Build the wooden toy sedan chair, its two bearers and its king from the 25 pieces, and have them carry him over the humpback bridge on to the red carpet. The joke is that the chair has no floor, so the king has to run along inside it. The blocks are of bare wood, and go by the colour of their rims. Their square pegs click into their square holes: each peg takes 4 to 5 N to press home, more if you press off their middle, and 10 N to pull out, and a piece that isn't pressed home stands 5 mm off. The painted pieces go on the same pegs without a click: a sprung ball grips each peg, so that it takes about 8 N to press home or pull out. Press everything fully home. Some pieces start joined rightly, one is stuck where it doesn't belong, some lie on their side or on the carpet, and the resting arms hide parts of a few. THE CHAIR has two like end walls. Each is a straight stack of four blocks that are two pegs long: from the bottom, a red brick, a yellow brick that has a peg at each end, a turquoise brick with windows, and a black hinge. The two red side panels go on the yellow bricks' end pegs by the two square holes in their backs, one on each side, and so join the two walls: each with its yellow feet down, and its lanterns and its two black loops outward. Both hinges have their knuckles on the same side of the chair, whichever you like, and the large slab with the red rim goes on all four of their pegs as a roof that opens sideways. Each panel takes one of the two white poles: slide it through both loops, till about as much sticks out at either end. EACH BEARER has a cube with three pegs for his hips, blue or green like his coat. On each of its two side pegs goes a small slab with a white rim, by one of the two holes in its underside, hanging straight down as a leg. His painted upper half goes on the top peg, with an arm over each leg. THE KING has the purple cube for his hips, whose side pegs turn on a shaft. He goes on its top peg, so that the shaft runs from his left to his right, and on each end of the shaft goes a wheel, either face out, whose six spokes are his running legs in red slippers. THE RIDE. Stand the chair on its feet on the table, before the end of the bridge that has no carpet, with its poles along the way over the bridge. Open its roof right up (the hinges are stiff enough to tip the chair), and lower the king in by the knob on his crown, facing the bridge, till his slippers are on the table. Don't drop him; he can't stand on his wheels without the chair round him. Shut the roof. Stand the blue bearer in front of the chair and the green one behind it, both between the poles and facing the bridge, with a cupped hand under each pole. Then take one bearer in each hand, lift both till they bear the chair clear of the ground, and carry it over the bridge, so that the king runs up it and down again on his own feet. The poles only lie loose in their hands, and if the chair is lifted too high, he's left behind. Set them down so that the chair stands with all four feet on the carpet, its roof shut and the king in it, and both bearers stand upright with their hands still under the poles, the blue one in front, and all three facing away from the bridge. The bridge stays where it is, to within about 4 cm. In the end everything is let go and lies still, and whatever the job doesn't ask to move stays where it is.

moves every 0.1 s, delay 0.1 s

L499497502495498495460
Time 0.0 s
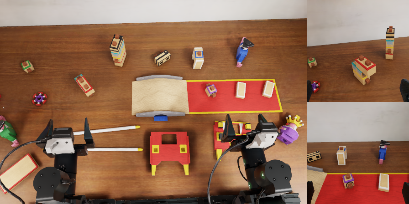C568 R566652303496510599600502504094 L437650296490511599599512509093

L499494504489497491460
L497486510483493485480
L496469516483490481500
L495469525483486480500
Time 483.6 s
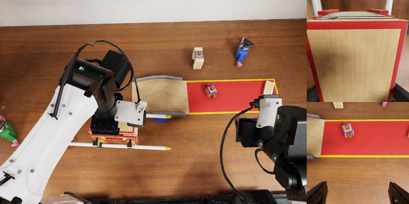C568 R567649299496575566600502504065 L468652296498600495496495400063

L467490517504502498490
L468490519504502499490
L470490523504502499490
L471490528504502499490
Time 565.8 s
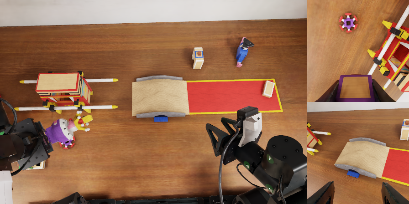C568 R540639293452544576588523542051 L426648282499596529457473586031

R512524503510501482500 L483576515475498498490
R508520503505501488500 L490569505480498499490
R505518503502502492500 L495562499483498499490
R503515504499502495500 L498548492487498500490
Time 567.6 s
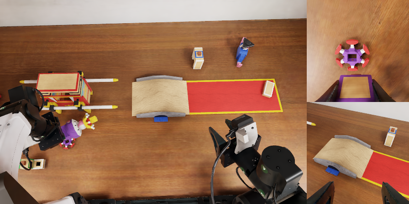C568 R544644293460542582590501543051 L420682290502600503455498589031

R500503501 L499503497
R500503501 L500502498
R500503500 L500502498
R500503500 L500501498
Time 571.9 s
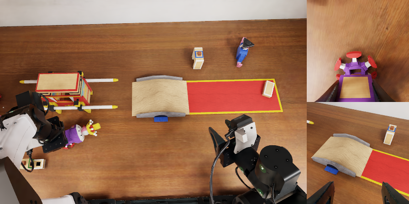C568 R544645294461543582591501542051 L420690289503600502463499593031

hold
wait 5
L500501500
L500502500
L500503500
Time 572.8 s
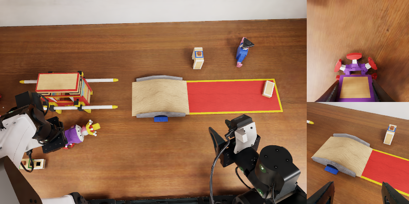C568 R544645294461543582591501542051 L419690289503600502463500593031

L500503500
L500503499
L500503499
L500503499
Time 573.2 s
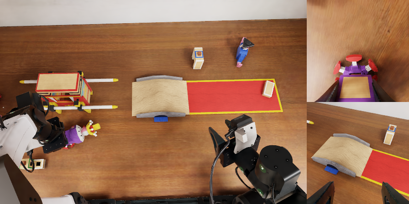C568 R544645294461543582591501542051 L419691289503600502463500593031

L500503500
L500503500
L500503500
L500503499
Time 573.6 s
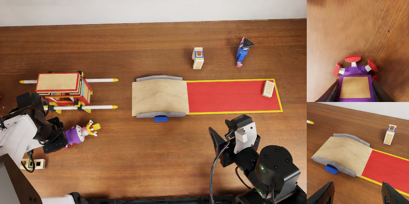C568 R544645294461543582591501542051 L419691289503600502463499593031

L500503499
L500503499
L500503498
L500502498
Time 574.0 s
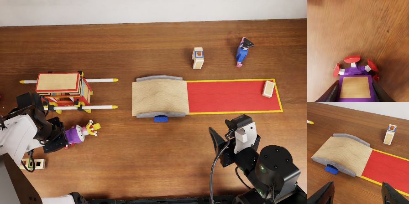C568 R544645294461543582591501542051 L419692289503600502463499593031

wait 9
L501503497498500499490
L502508494497500499490
L503510491496500499490
L505513487494500498490
L506516483492500498490
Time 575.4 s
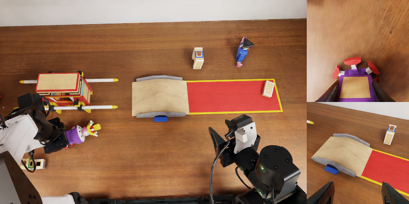C568 R544645294461543582591501542051 L420693289503600502463500593031

L506517481491500497490
L505515483492500498490
L505515483492500498490
L503510489494500499490
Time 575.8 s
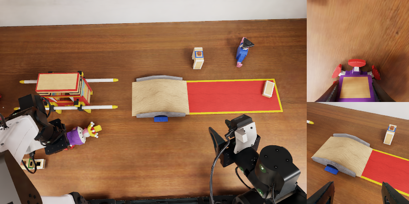C568 R544645294461543582591501542051 L420694288504600501463501593031

L501505495497500499490
L500503498498500500490
L499501501499500500490
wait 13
L499487492
L500473484
L510454492501505501490
L517438512507511504490
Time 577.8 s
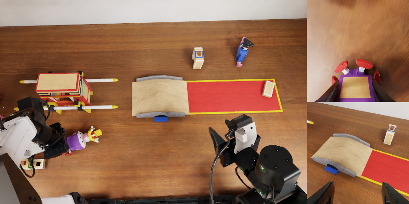C568 R544645294461543582591501542051 L422691282507600493462509592031

L537447533509521505490
L555462543510528504490
L570477536507529503490
L575484527505528503490
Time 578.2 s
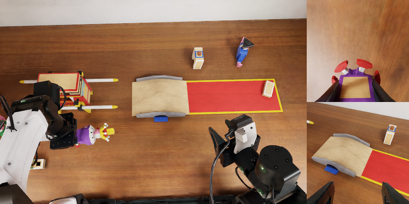C568 R544645294461543582591501542051 L436677289504600496488504599031

L578490516504526502490
L579492508504525502490
L577494499504524502490
L576495494505523501490
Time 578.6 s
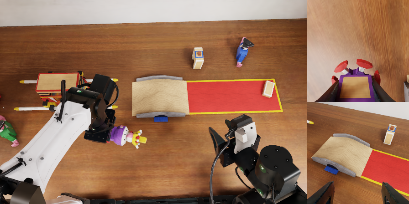C568 R544645294461543582591501542051 L462677292500600496524504597031

L561505493506517500490
L547514494506512499490
L525519499504505499490
L509523497
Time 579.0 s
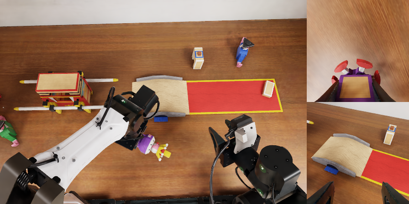C568 R544645294461543582591501542051 L482680290500600499545501589031

L501519497
L501512497
L501504499
L502501499
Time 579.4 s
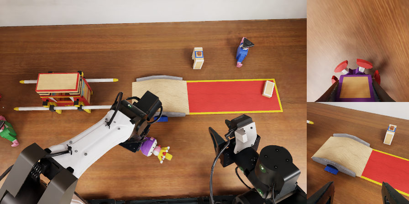C568 R544645294461543582591501542051 L482687289499600498546502589031

L502500500
L502500500
L502500499
L502500499
L502499499
L502499500
L502499500
L502499500
L502499500
L502499500
L502499500
L502499499
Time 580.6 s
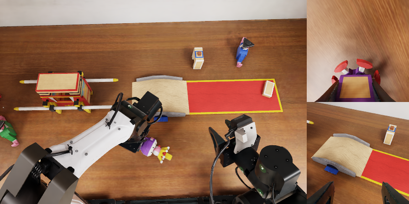C568 R544645294461543582591501542051 L482687289499600499545501589031

L502499500
L501498500
L501498500
hold
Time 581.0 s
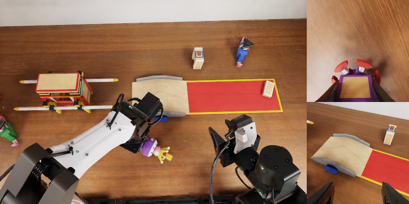C568 R544645294461543582591501542051 L483687289499600499545501589031

L501504500
L501508500
L500510499
L500509498
L500509498
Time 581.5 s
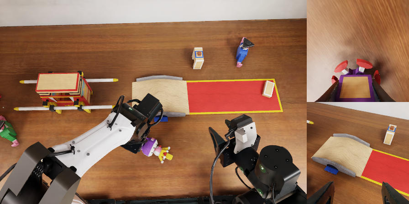C568 R544645294461543582591501542051 L483689289500600501545500589031

L500509499
L500509499
L500508498
L499508498
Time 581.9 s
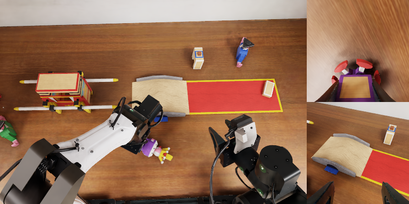C568 R544645294461543582591501542051 L483692289500600500545500589031

L500506499
L500504499
hold
hold
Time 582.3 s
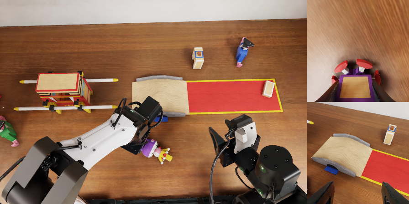C568 R544645294461543582591501542051 L483693289499600500545500589031

hold
hold
hold
L500500500500500500520
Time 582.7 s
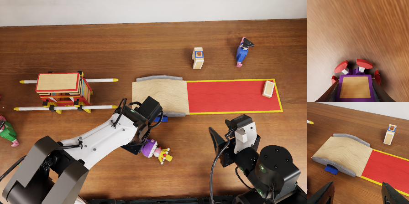C568 R544645294461543582591501542051 L483693289499600500545500589031

L500500500500500500520
L500500500500500500517
hold
hold
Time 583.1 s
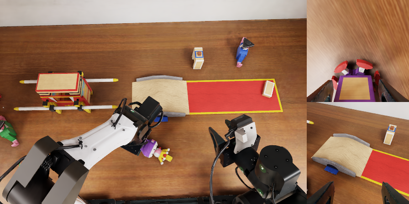C568 R544645294461543582591501542051 L483693289499600500545500589049

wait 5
L500483500
L501467501
L506440508503500498528
L515417519508500494528
L515407525512500491514
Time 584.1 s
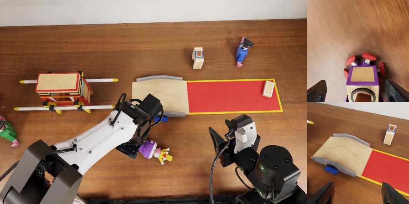C568 R544645294461543582591501542051 L482684287495600494545507589069

L511407526512501491500
L498415534513503491500
L487421544514506491500
L469435554515509493500
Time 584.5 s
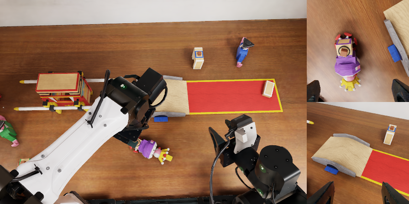C568 R544645294461543582591501542051 L484658295502600504546496589076

L460447559516513495500
L450463558514515499500
L446474556512517502500
L440481552511518505500
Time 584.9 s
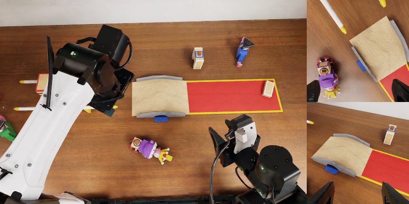C568 R544645294461543582591501542051 L469642315506598520549479585076

L437483549512519506500
L433484545512519507500
L430485542512518508500
L427487536511517510500
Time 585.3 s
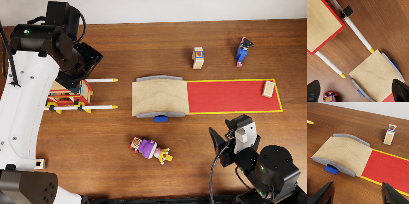C568 R544645294461543582591501542051 L446640330502596529559476577076

L425488531510517511500
L423490524509517512500
L421491521508516513500
L420493514506515514500
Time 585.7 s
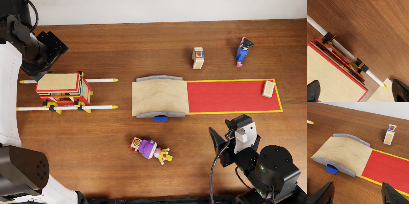C568 R544645294461543582591501542051 L420640339495593536569477569076

L419494510505515514500
L418496504504514514500
L418497500503514514500
L419501494502514514500
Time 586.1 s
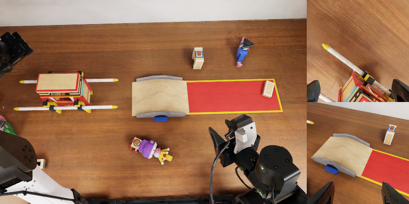C568 R544645294461543582591501542051 L393641341486591539576485563076

L420503491501513514500
L422509485498513512500
L424514483497513511500
L430525481495512508500
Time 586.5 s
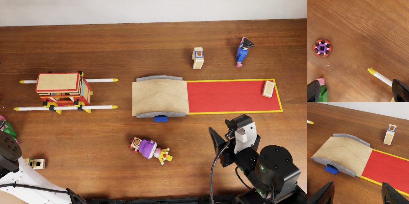C568 R544645294461543582591501542051 L366647336478590537582496557076

L436534480494512505500
L453547486492510500500
L468556491491509495500
L484555499492507493500
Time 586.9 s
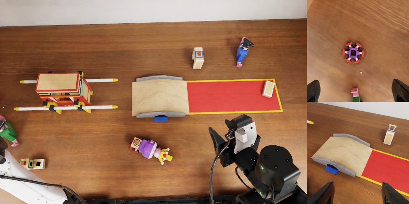C568 R544645294461543582591501542051 L347663328479594529585503552076

L492550502494505493500
L494534504498503496500
L493522505501503499500
L492509506503502501500
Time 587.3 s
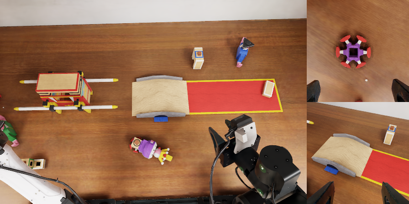C568 R544645294461543582591501542051 L345682328488597520587501548076

L495505505503502500500
L498505502
L498505501
L498503501
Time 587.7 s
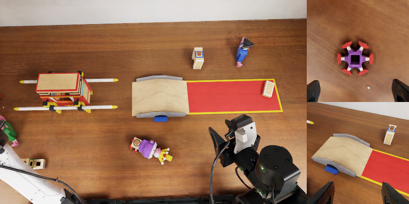C568 R544645294461543582591501542051 L344684329487597521588501548076

L498501501
L498501501
L498501501
L498501501
L498501501
L498501501
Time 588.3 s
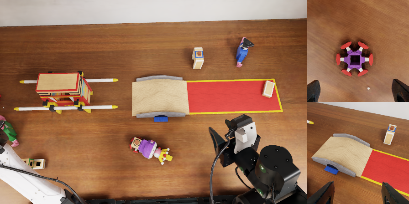C568 R544645294461543582591501542051 L344684329488597521588501548076

L498501501
L498500500
L497500500
L497500500
L495510502
L494517504
L495518503
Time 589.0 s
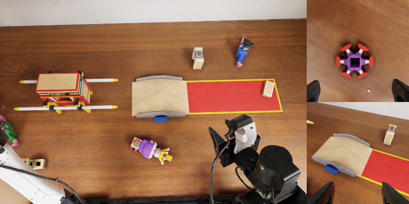C568 R544645294461543582591501542051 L343685330487597522588501547076

L497519501
L497515502
L497513503
L499513501
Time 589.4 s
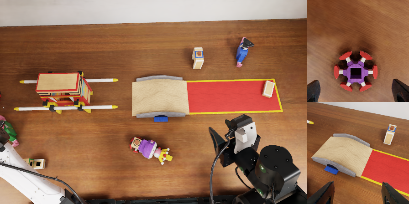C568 R544645294461543582591501542051 L342690331487597522588501547076

L500514501
L500513501
L500513501
L500510501
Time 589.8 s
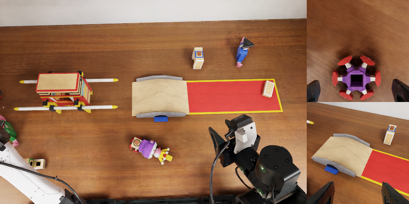C568 R544645294461543582591501542051 L342693332487597522588501547076

L500509501
L500509501
L500507501
L500505501
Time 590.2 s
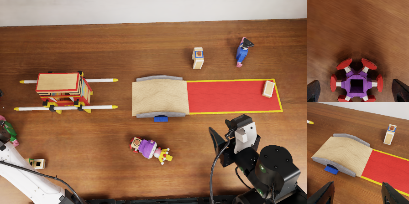C568 R544645294461543582591501542051 L342696332487597522588501547076

L500502501
L500502501
L500502501
L500502501
L500502501
L500502501
L500502501
hold
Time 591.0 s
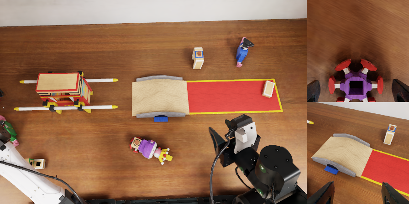C568 R544645294461543582591501542051 L342696332488597522588500547076

hold
hold
hold
L498498500501501501460
L498498500501501501460
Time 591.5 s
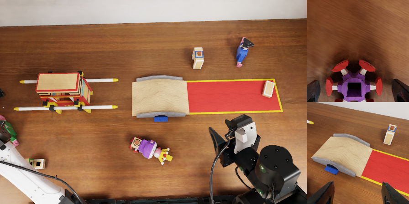C568 R544645294461543582591501542051 L342697332489597522588499547067

L499499499500500500460
L501499498499500500460
L500499497499500500460
L500500497499500500460
